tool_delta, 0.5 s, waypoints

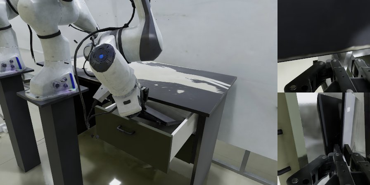R 22 341 644, 30 73 61, 52 -67 54, 13. L -94 396 784, 15 91 -39, 82 -34 -47, 20. Camera 665, 1 39 92, 100 -3 0

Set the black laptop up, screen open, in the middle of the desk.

R504499502500501499492 L500503501501497498484
